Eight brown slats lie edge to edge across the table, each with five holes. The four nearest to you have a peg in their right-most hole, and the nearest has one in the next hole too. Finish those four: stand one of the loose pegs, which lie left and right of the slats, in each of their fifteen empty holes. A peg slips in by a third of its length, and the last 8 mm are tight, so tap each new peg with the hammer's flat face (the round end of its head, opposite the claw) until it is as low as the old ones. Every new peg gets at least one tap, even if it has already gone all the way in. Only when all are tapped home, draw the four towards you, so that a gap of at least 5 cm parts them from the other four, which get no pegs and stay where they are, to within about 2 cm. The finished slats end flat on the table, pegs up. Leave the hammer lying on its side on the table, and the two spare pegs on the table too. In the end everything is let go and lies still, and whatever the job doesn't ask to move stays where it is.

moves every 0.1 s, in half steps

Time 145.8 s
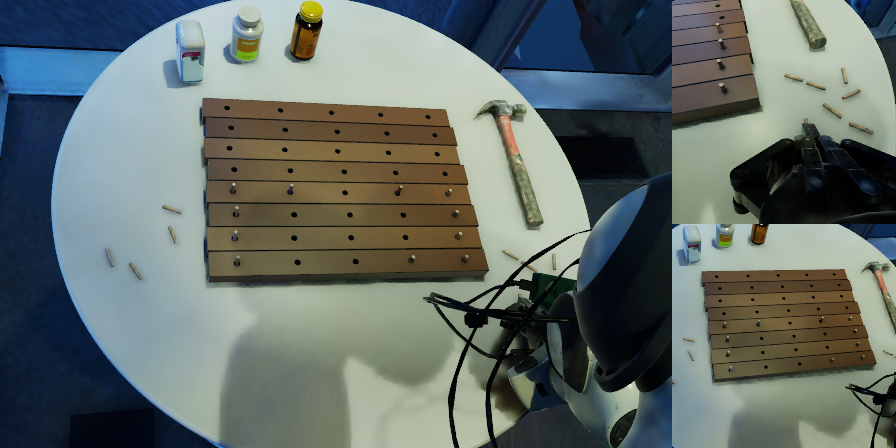C559 R622712344508571569599500488004e573563274

R494398502493488501496
R486386511484476500496
R478386517479468499496
R466410524473464498496
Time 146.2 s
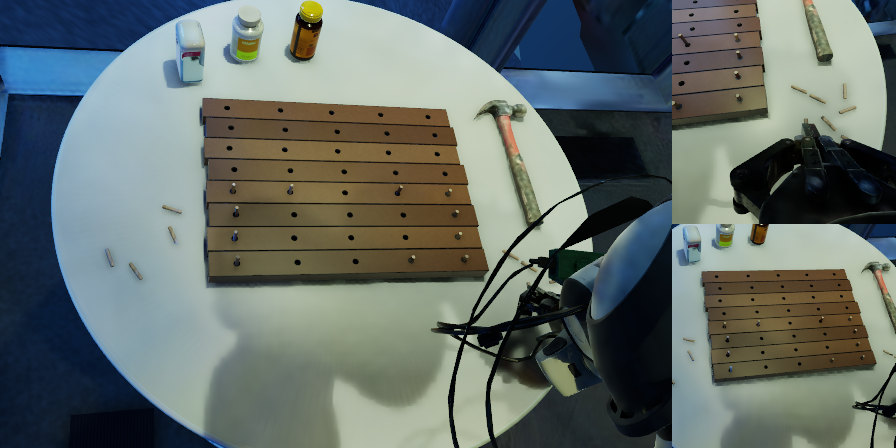C559 R621701345499578562600500501004e570558268

R457434526470462498496
R448460528469460496496
R447474529467460493496
R447482529465462492496
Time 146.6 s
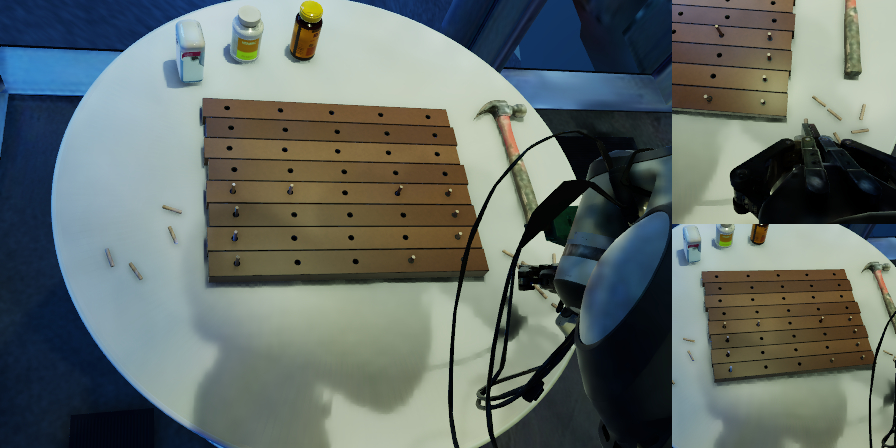C559 R614695350489588547598500522004e566555266

R450482530464462490496
R451484528464464487496
R453486527462464487496
R450492524460464485496
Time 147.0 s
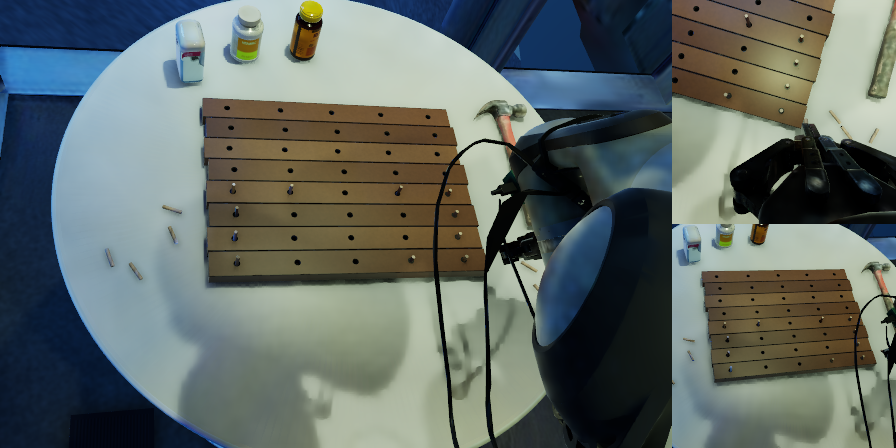C559 R606693356490595528591498540004e561556268

R455494523458466485496
R456496522458468482496
R459496522458468479496
R459496522456470476496
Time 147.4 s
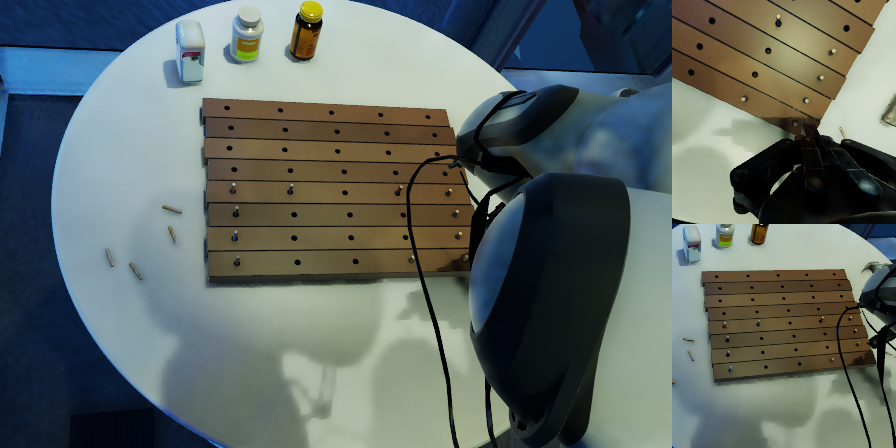C559 R598693362496600509583498556004e554558273

R460494524456472473496
R463494524455474469496
R466492524456476466496
R469492522456478463496
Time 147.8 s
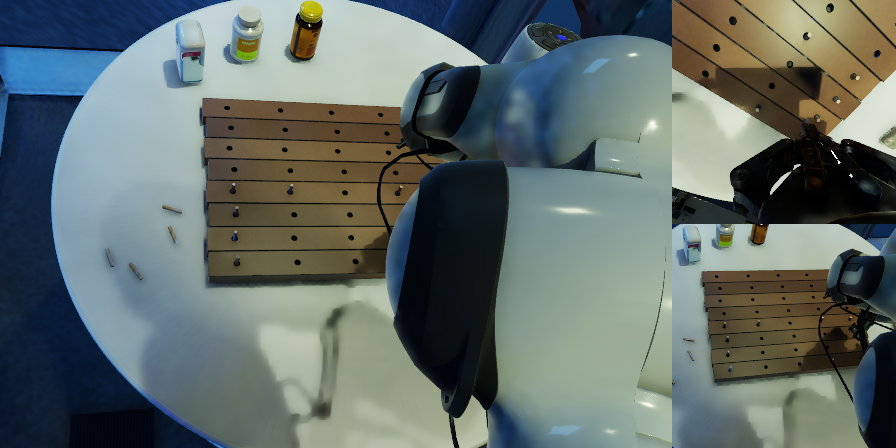C559 R588693367510599490573500568004e546563280

R473490524459480461496
R479488522462484461496
R483486521465488462496
R491486517467490465496
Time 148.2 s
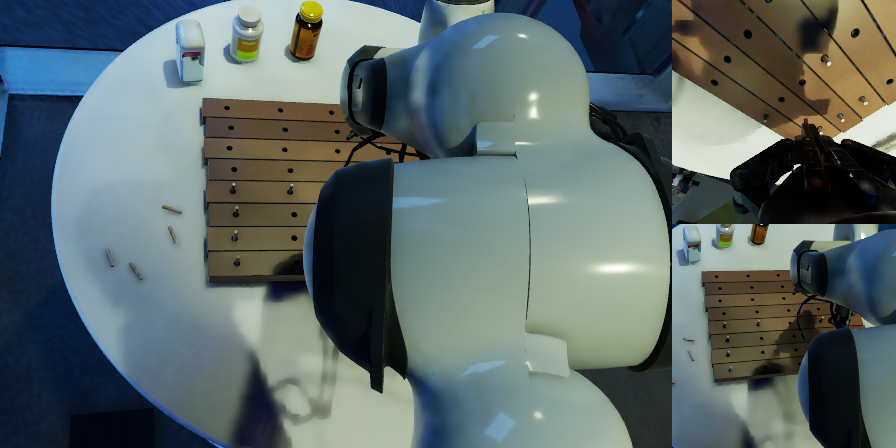C559 R580694371526593476567500574004e538571286

R495484517470492465496
R500484513474494470496
R504484512478498472496
R505484509479498473496
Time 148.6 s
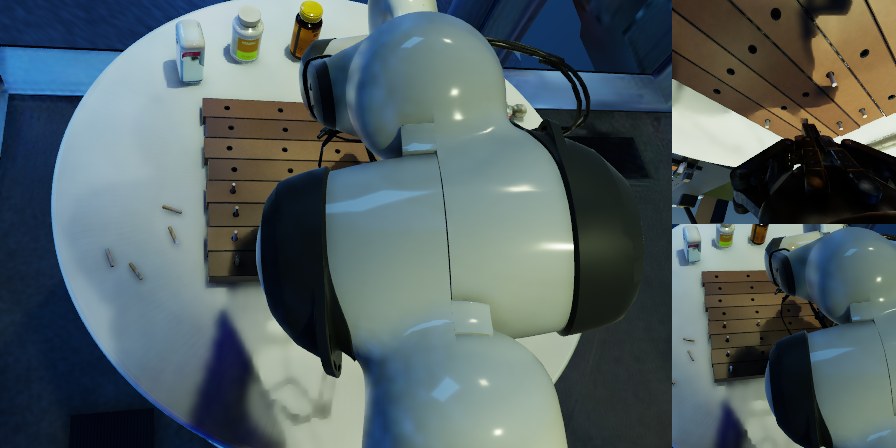C559 R576696374537587468564501577004e532580292

R506484508479498473496
R506484508480498475496
R506486508483498475496
R506488508484500477496
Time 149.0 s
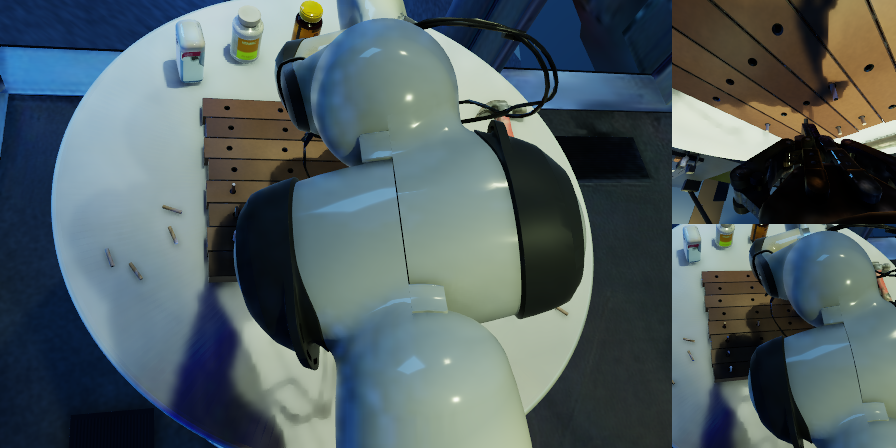C559 R574699375544581463563501578004e529587295

R505488506485500478496
R507488505485500478496
R507486505487500480496
R510480503489500483496
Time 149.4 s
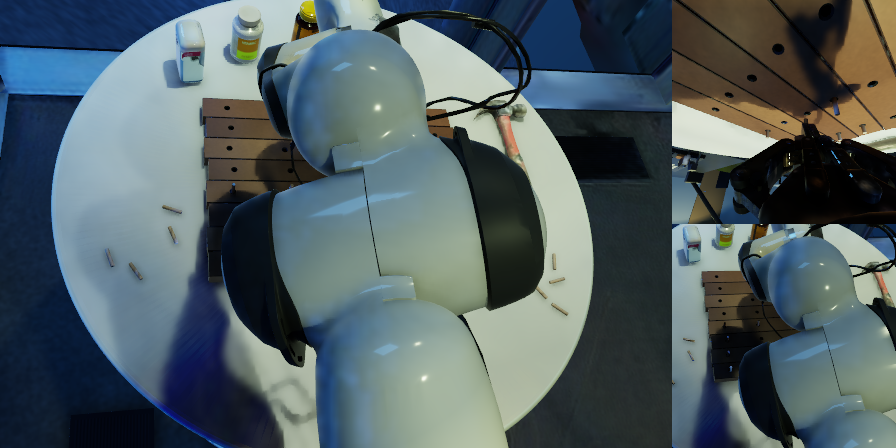C559 R572702377549577459563502578004e528594298

R510480503489500483496
R510478500490500485496
R510476500490500485496
R512478499492500486496
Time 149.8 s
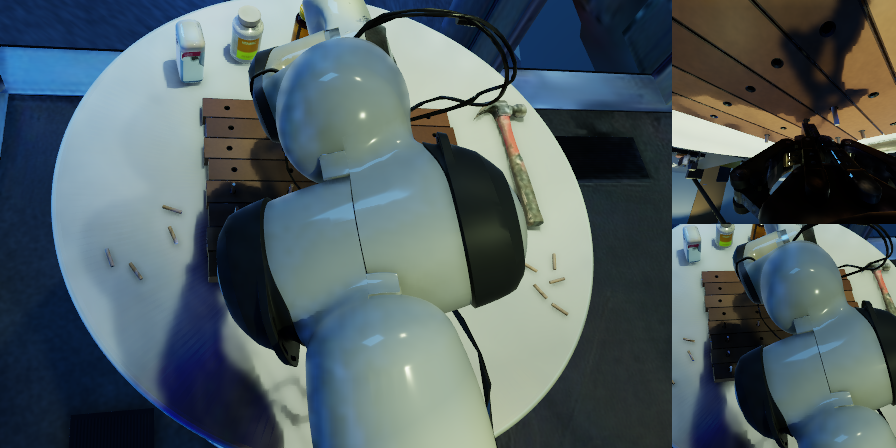C559 R571704377551575458562502578004e527598300

R512480499493502488496
R513478497494502489496
R513480497495502491496
R513480497495500491496
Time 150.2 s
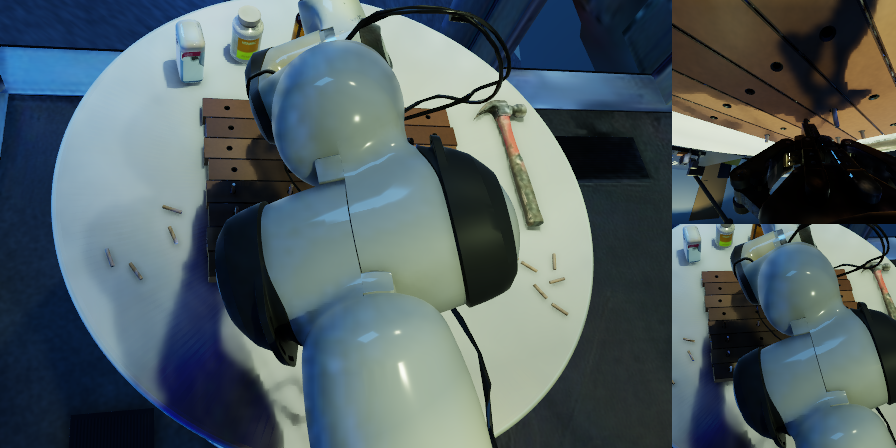C559 R571704378552573457563502578004e527600300

R513480497495500491496
R513480497497500492496
R513480497497500492496
R513480497497500492496
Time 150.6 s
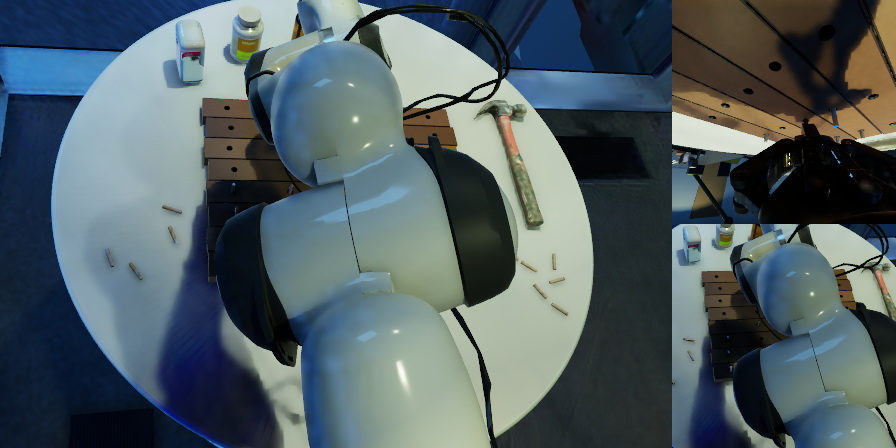C559 R572704378553572456563501578004e527601301

R509482495498502494496
R505484496
R500488497
R499492498
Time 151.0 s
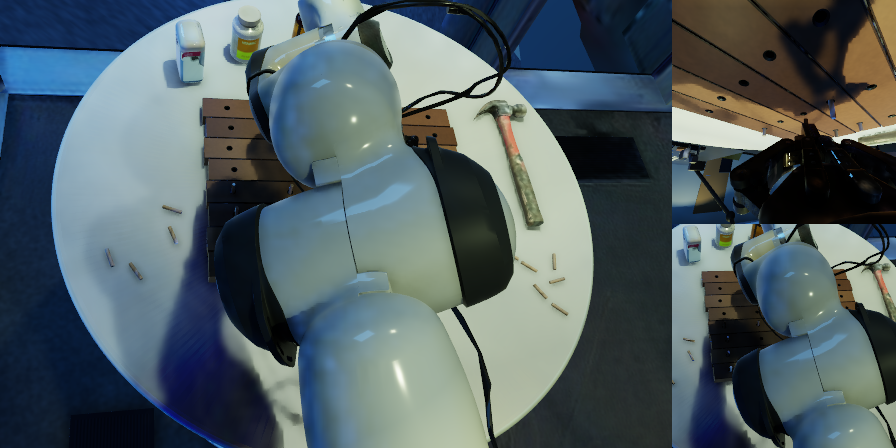C559 R573702377555571455563500578004e527601301

R498496497
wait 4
R500502497
R499504496
R499506496
R499508496
R499508496
R500510497
R499512498
R499512498
R497512500
R497512500
R498512501
R498512501
R497512502
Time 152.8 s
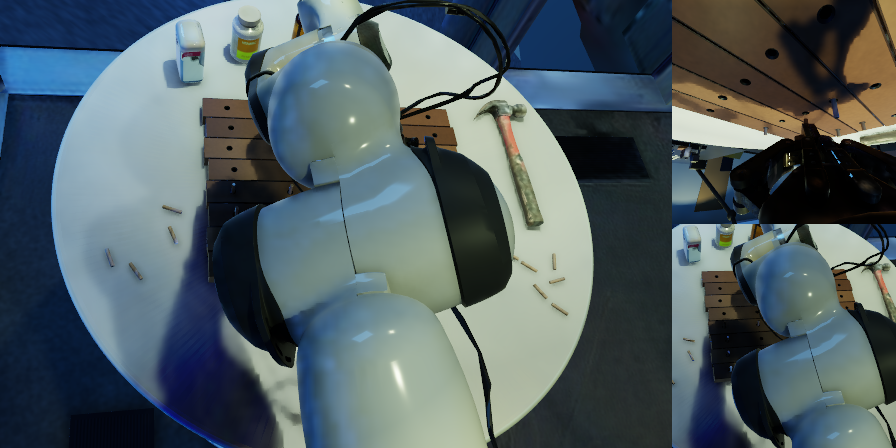C559 R573703377555570455564500577004e526601301

R497512502
R497510502
R495508504
R497506505
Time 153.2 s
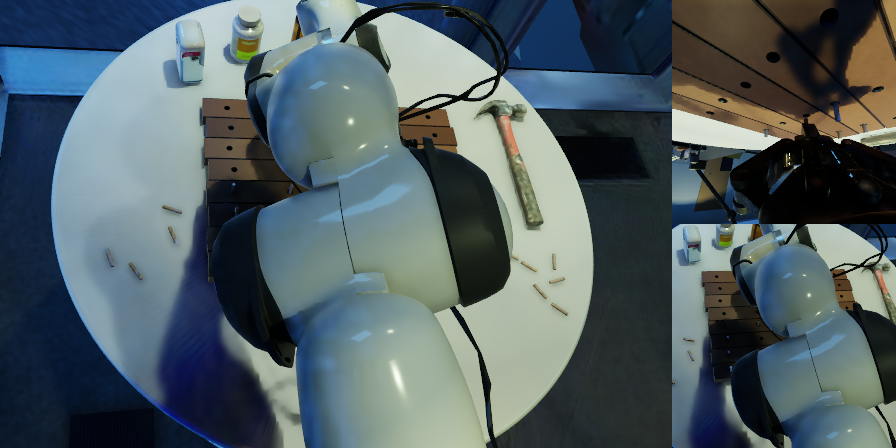C559 R573704376555570455563500577004e526601301

R498504504
hold
hold
hold
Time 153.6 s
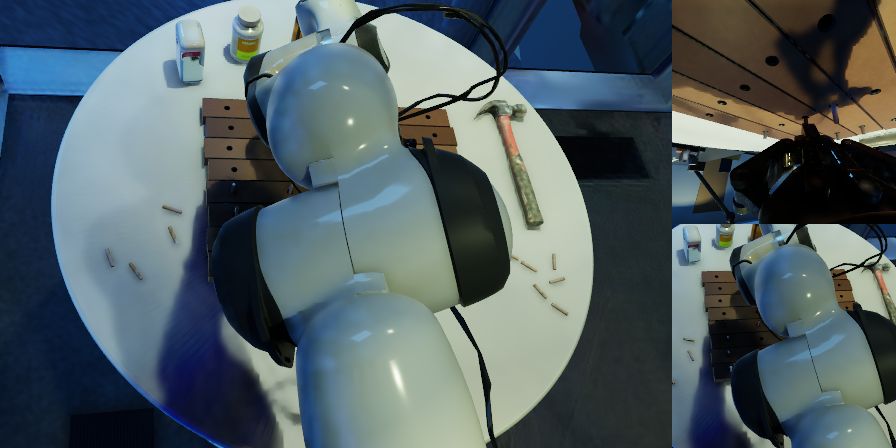C559 R573704377555571455563500578004e526601301

hold
R500502500
R500504500
R500504500
R500506500
R500506500
R500506500
R500506500
R498508501
R498508501
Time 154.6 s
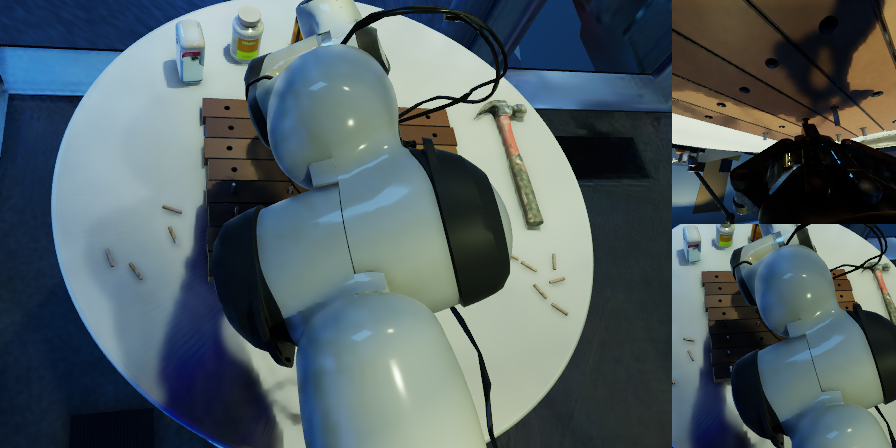C559 R573705377555571455563500578004e526602301

R498510501
R498510501
R498510501
R498508501
R500508500
R500506500
hold
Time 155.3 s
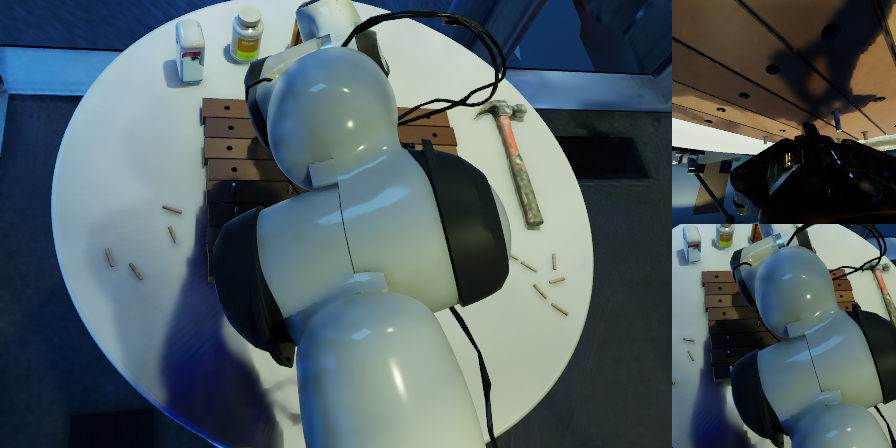C559 R573706377554571455563500577004e526602301

hold
R500496503
R500496503
R500496503
R498496501
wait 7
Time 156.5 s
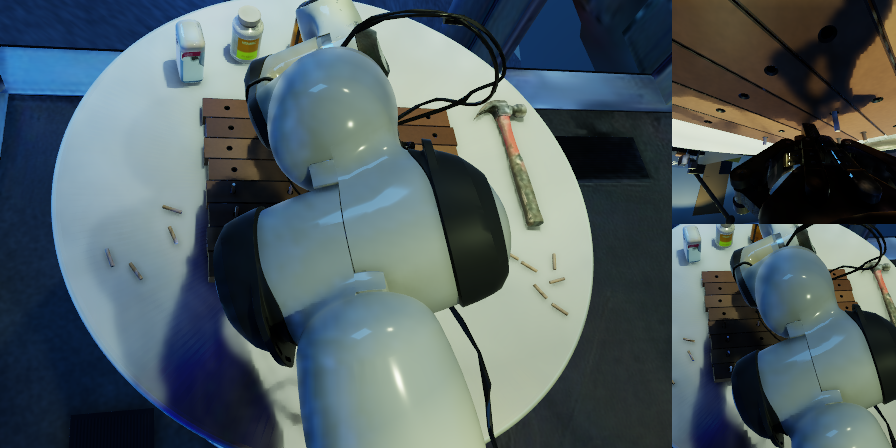C559 R573706377554571456563500577004e526602301

hold
R502498499499500498514
R502498499499500498514
R502498499499498498513
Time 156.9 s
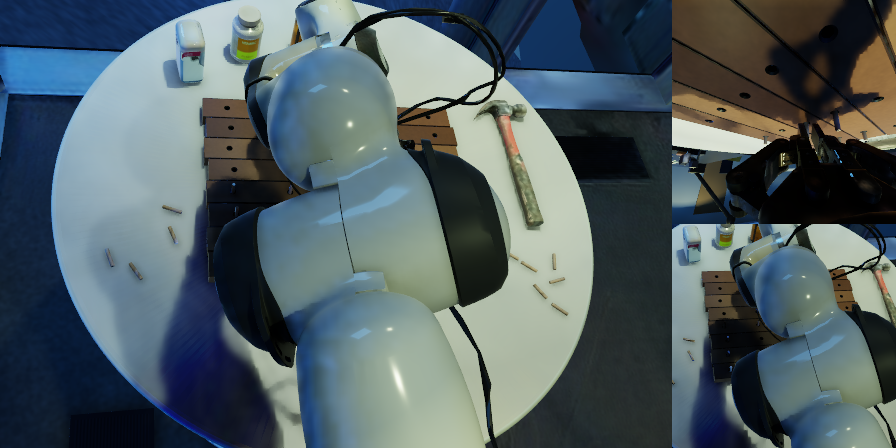C559 R573706377554571455563500577016e526603301

hold
R502480499
R502460499
R506440498504498505500
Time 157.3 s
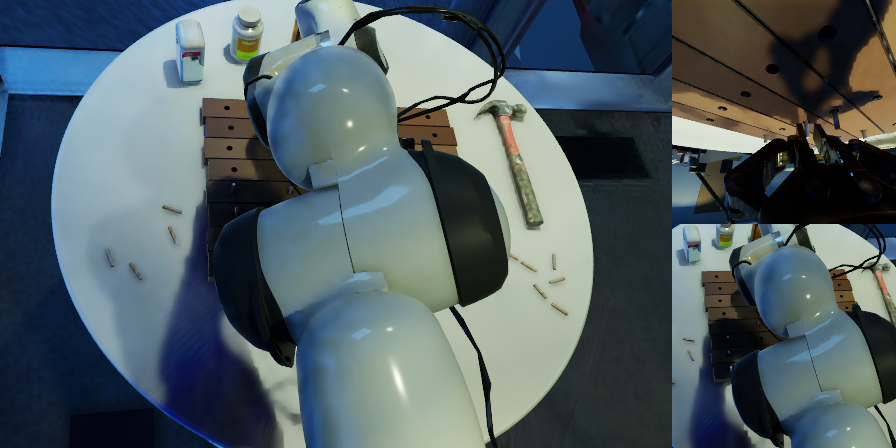C559 R572705377554571455564500577018e527601301

R510422497509498511500
R524426489517500522500
R534440478523502533500
R548464467531504542500
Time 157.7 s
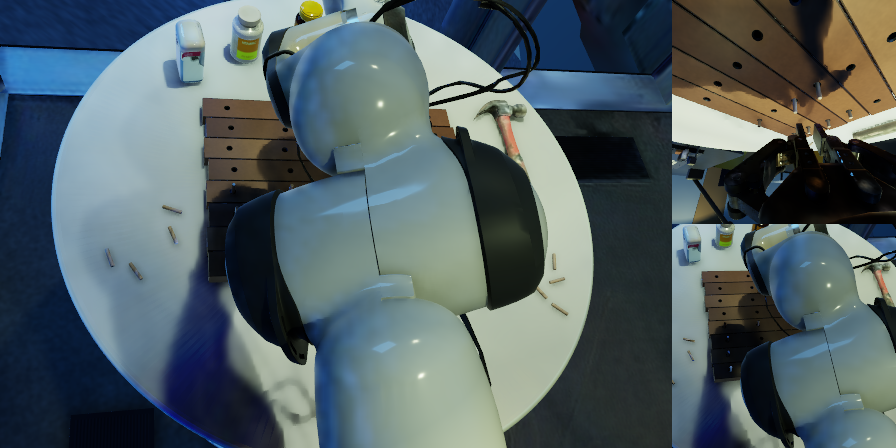C559 R576696379548578461565499576018e529592298

R556482458533506545500
R560492453536510546500
R557494450538512544500
R553496451539514543500
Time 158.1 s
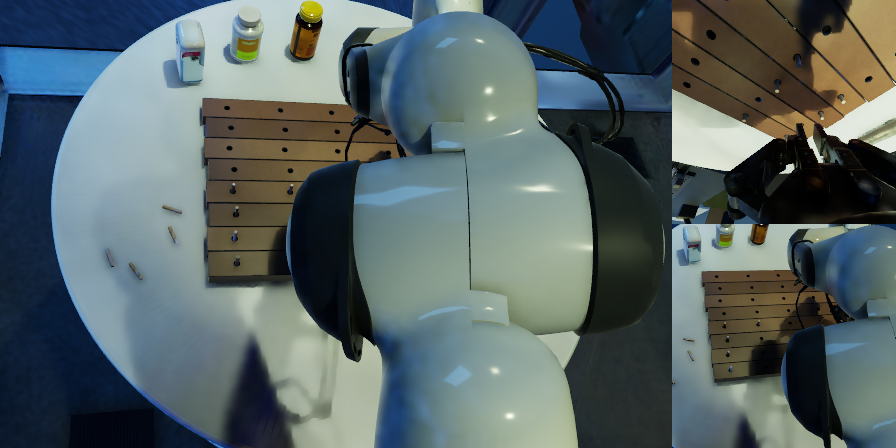C559 R588695377529592472570499571018e538579292

R547494453541516542500
R544494455542518541500
R542492457543520538500
R543492458543522535500
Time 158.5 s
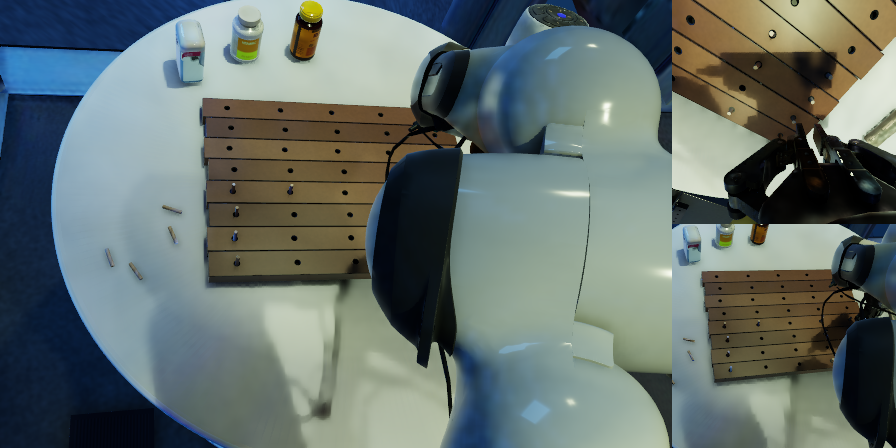C559 R598695373509599489578500563018e548570287

R545490460542522531500
R546490461542524528500
R547490463543528525500
R549488462542530521500
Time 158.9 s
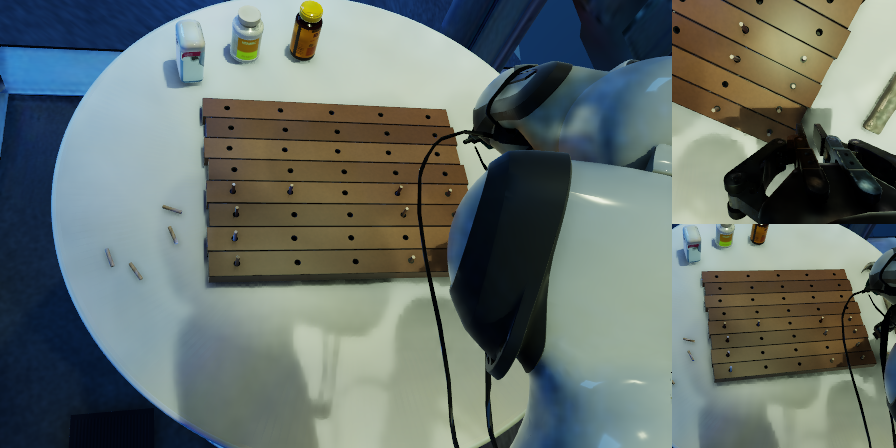C559 R607695370494599508586501550018e558565281

R551488462540530519500
R553488461540532515500
R555488459540534512500
R556488458540536509500
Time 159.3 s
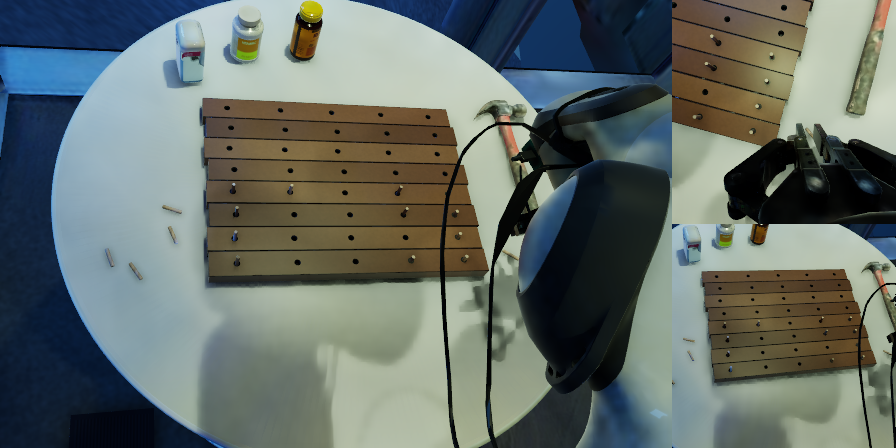C559 R617695368487594530594502534018e566563277

R557490455538536506500
R558492454535536503500
R560494453532536502500
R557504453530536499500
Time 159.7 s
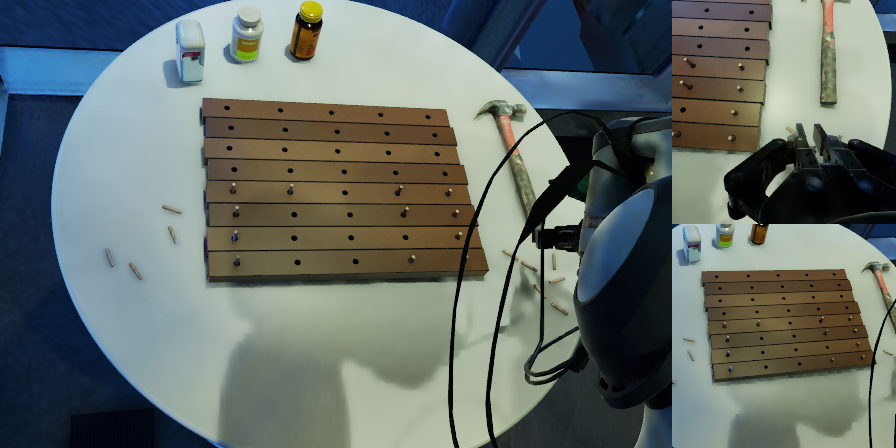C559 R626695365489585551599503516018e572562273

R556512451528536496500
R551524452522534495500
R547538453518530494500
R541548455512528493500
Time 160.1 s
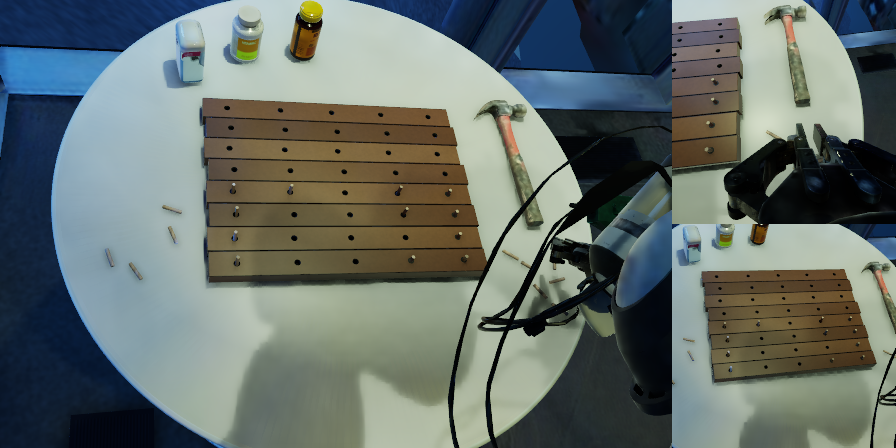C559 R634696363499575566600502499018e577563272

R533554458508524494500
R523546464502516496500
R519542472502512496500
R516536475502510496500
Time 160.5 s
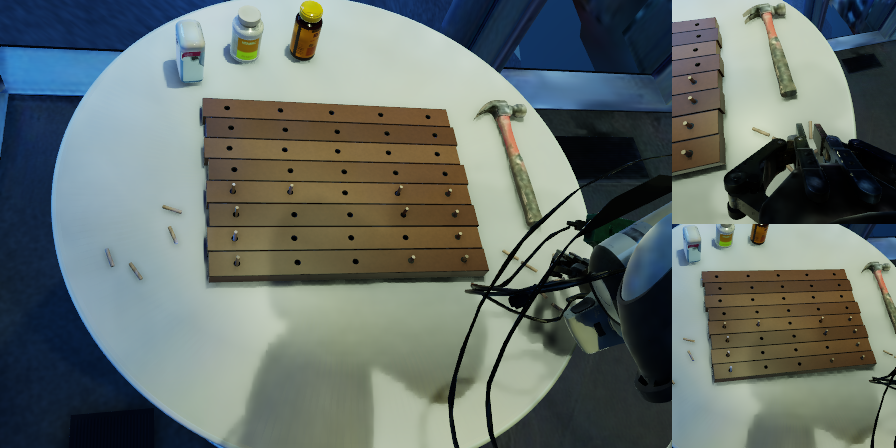C559 R638701361506572569599501490018e580566273

R516534475502508496500
R513532472500508497500
R513532472499506498500
R512532470499506498500
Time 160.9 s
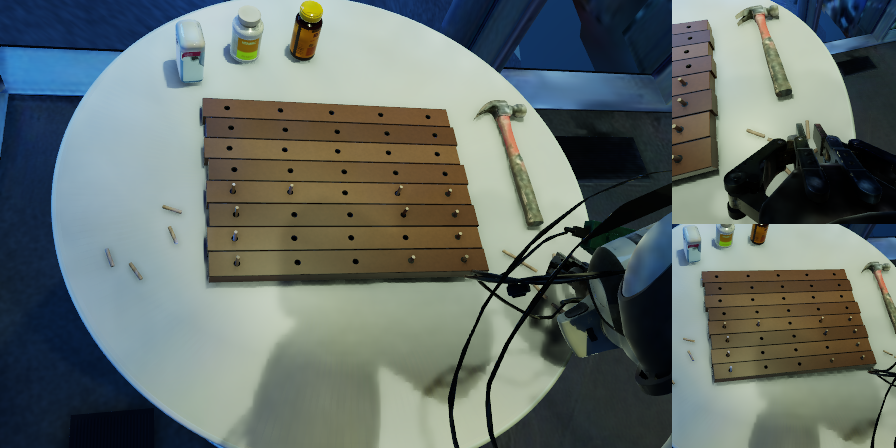C559 R639704361508570571599502487018e582567274

R510532471498506497500
R509530470496504498500
R505528471495502497500
R505524471495502497500
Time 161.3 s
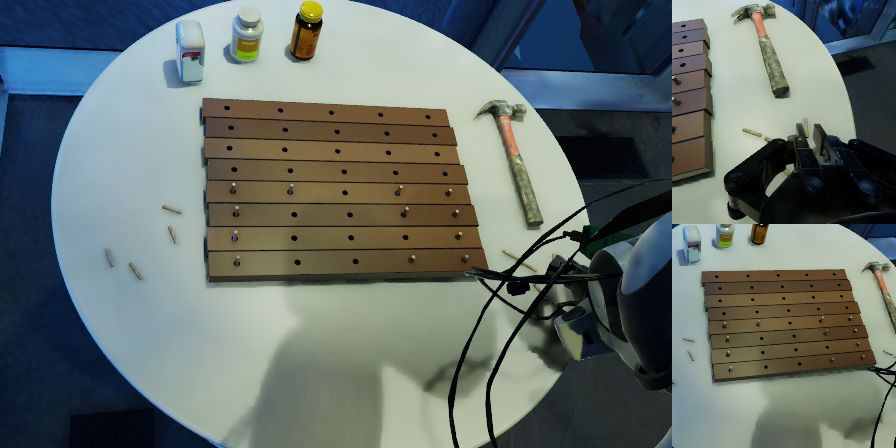C559 R640706361509569572599502486018e583569275

R503520472495502497500
R503518472493502498500
R503516472493502498500
R502516470493502498500
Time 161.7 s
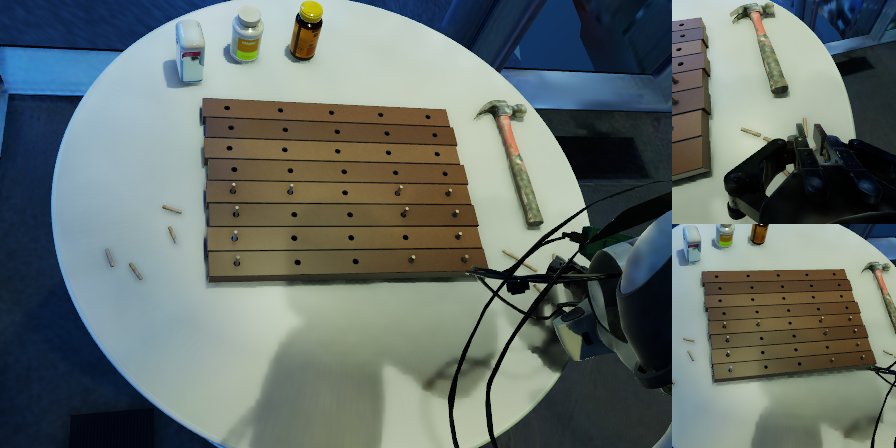C559 R640706360510569572599501485018e583569276

R500514472493502498500
R497512477
R495506484
R494500492
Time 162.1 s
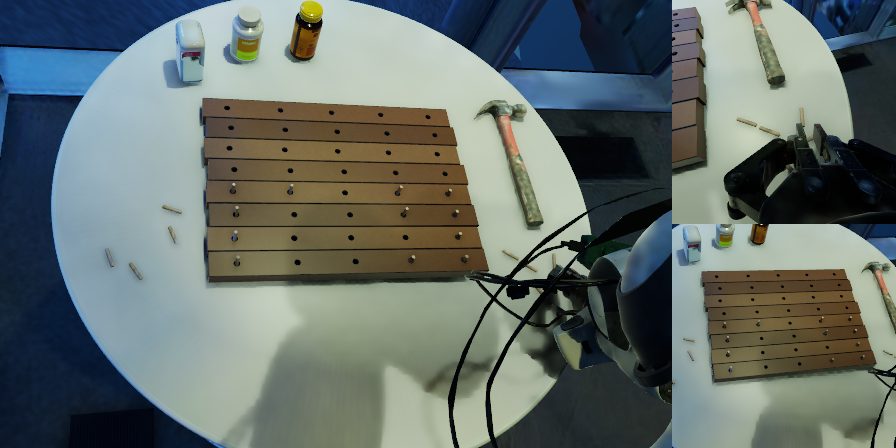C559 R641708357511570570599500485018e583569276

R495498497
R497496500
R499494498
R502494499
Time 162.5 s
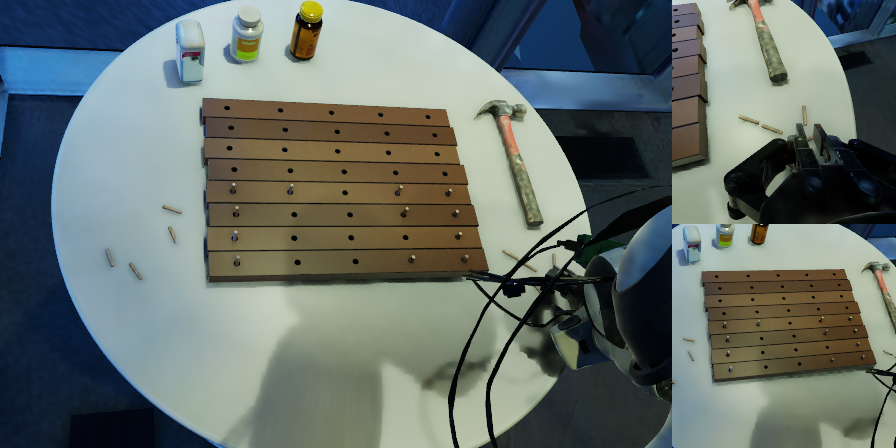C559 R640709357511571569599500485018e582569276

R503494498
R503494500
R500494500
R500494500
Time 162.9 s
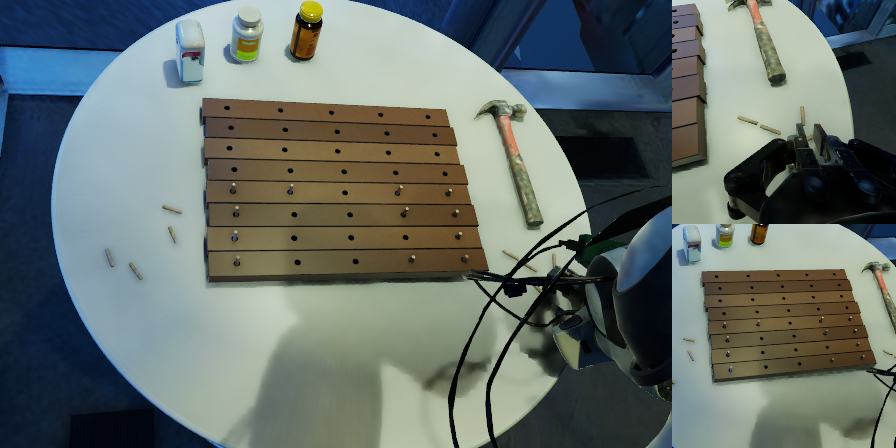C559 R641708357511571570599500485018e582569276

hold
hold
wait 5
R502502516501498502500
R504504528
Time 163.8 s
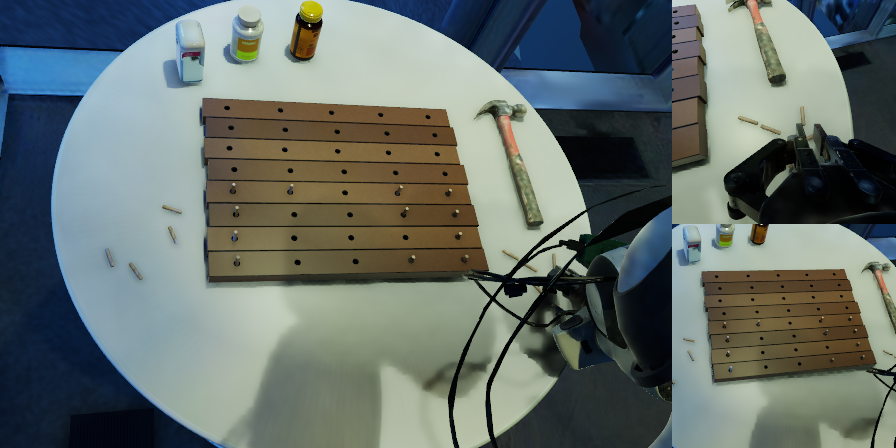C559 R641708357511571570599500484018e582569276

R505504532
R504512538501496502500
R504520538
R504526535498494501500
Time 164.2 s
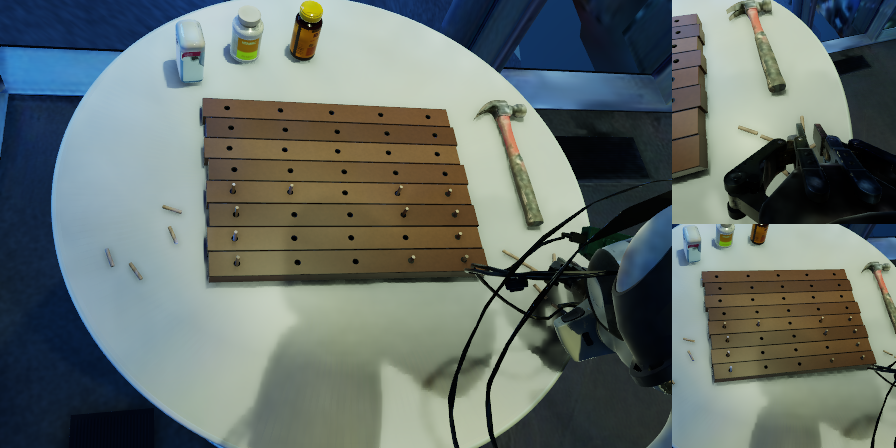C559 R641706360511570571599500485018e582569276

R504532530498494501500
R505536526497494502500
R505536522
R502536519
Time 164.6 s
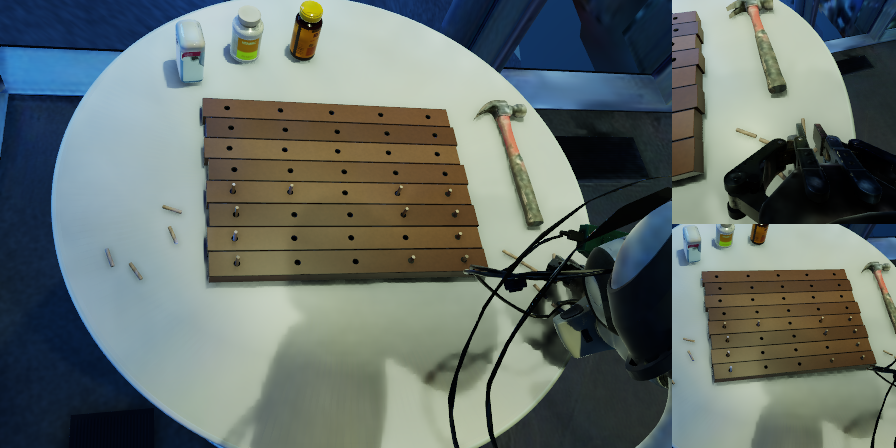C559 R641708362510570571599500486018e583571278

R501532517
R501530517
R501526517
R502524516
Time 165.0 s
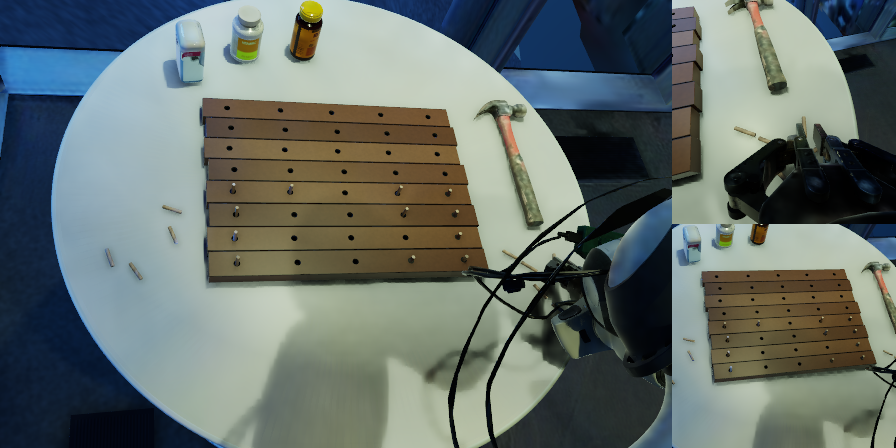C559 R641710362510571570599500486018e583572278

R502524516
R501522514
R501522514
R502522516
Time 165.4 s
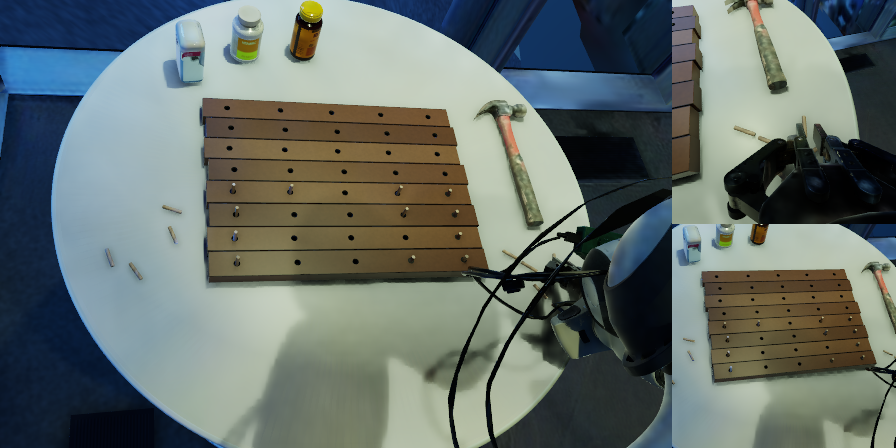C559 R641710362510571570599500486018e584572279

R501522517
R501520514
R499514511
R499508508
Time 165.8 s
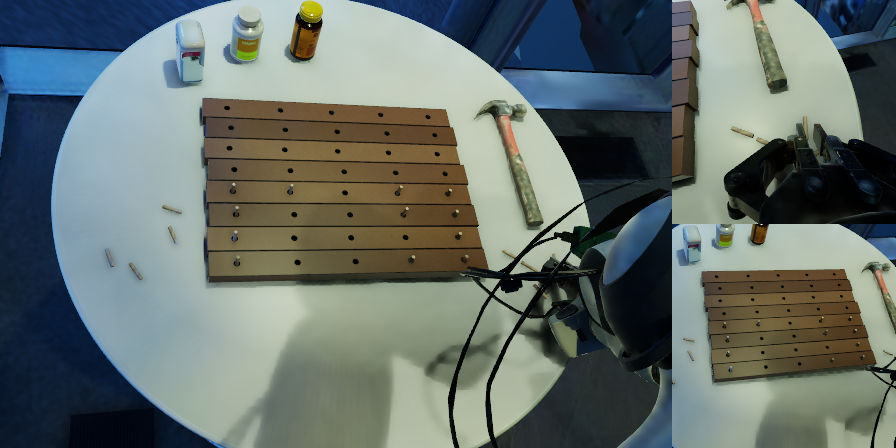C559 R642712363509571570599500487018e584574280

R499504506
R498504504
R500504503
R498504501
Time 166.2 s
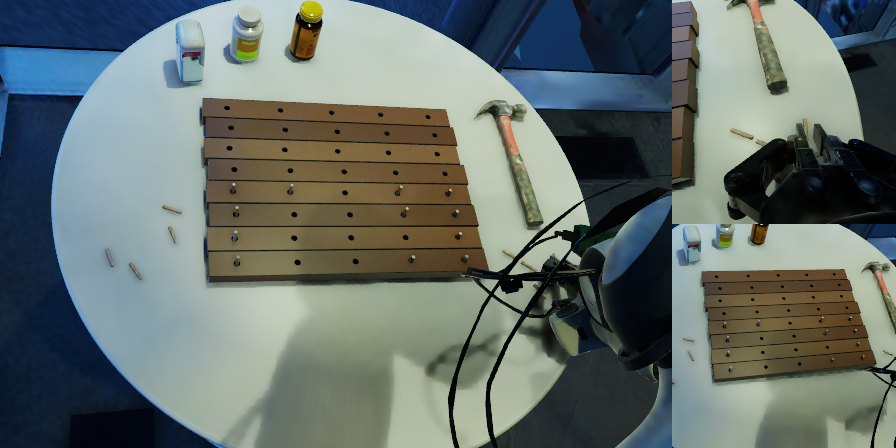C559 R642712364509571570599500487018e584574280

R498504501
R497504500
R497504500
R499504498
R499504498
R499504498
R499504498
R499504498
R499502498500500500482
R499502498500500500482
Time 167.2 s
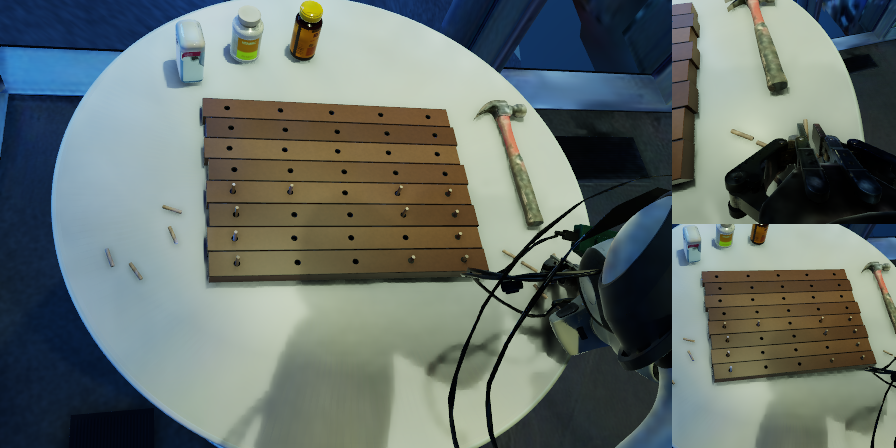C559 R642712364508571570599501487011e584575280

R499502498500500500484
R498502497499500498494
R498502497
R498502497
R498480497
R498458497
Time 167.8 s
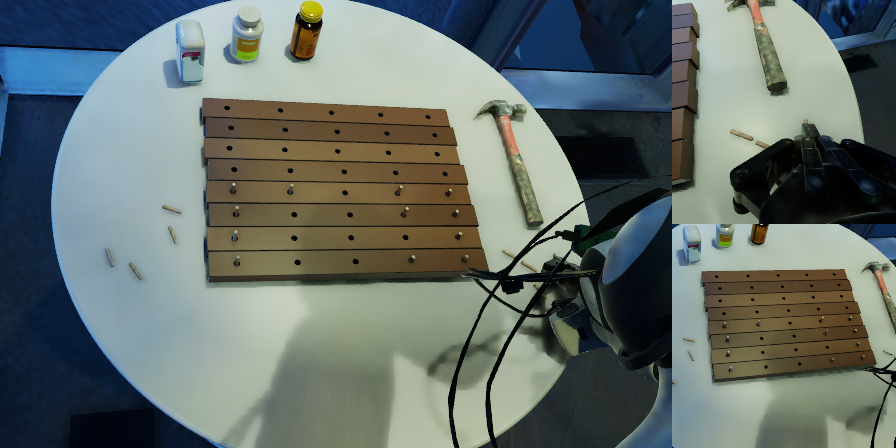C559 R642712364508571570599501488004e584574280

R496426498493496501496
R493396498487494500496
R482382496477488500496
R472380494469484499496
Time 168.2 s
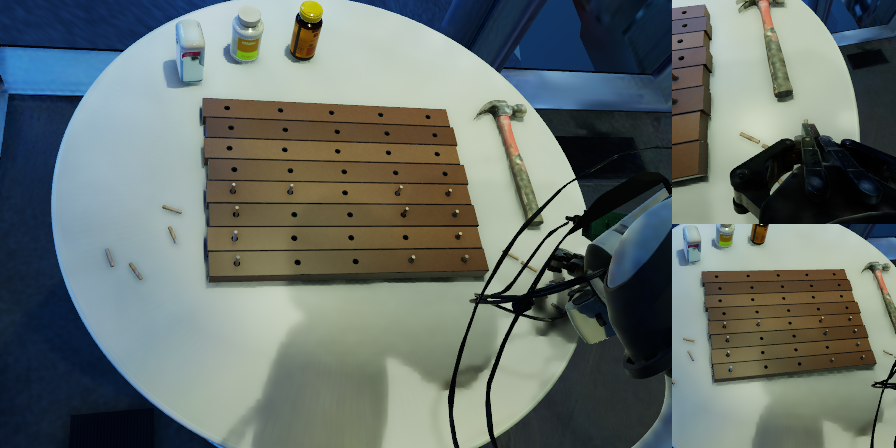C559 R640705365502576565600502495004e582571278

R454402490462480497496
R443424489458480495496
R437444488457480493496
R439456487457480491496
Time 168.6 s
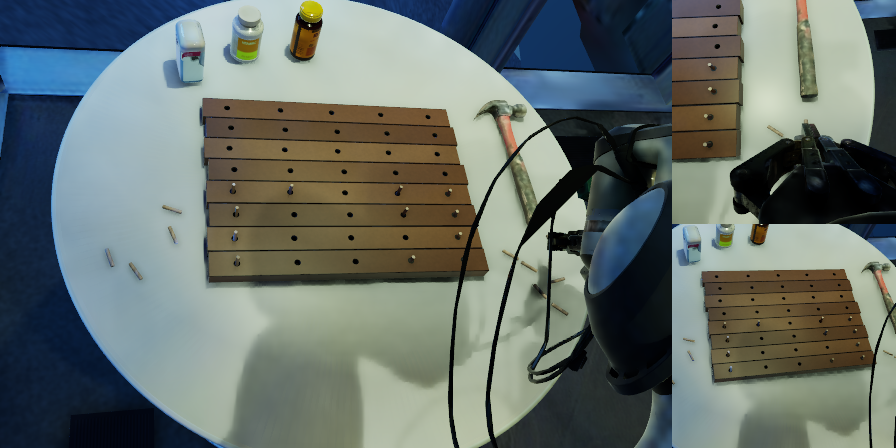C559 R631698366494589545600502509004e574565276

R437460488459478489496
R439458490460476491496
R440456491461476490496
R442454497461476490496
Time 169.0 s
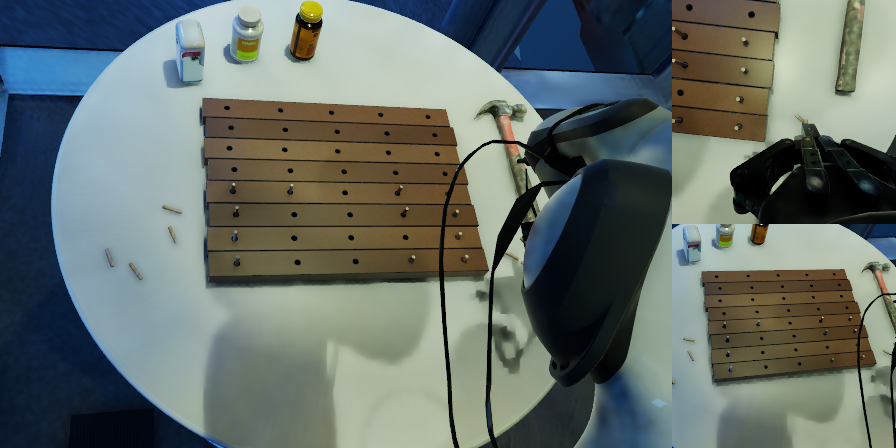C559 R620699364494598521597501524004e565564278

R444452503463476489496
R443454509463476486496
R444458513464476483496
R445462518464476480496
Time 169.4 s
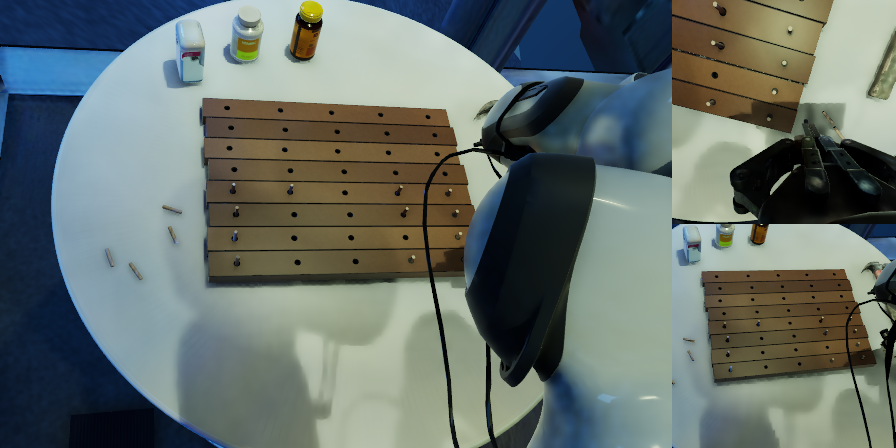C559 R609696363498600499593502537004e557564280

R446468519464474480496
R446472522464474477496
R447474524466474476496
R447474527466474473496
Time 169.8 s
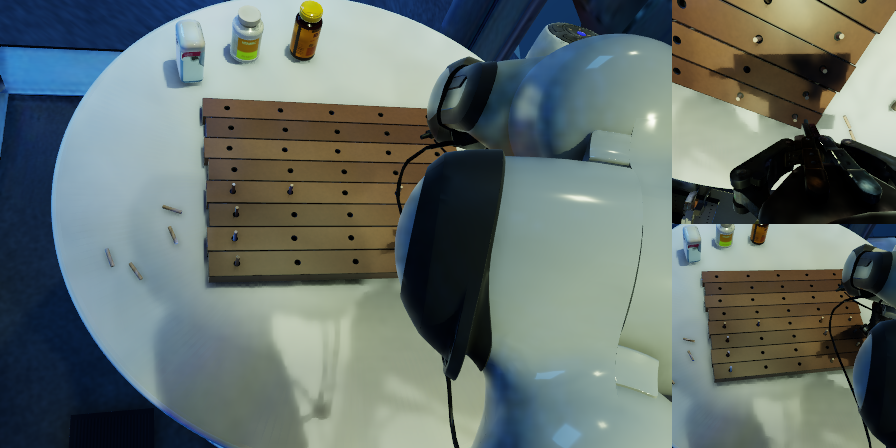C559 R598695363510597478586503550004e549568284

R444474526468474472496
R443474527468472472496
R443476527468472469496
R441476529470472468496
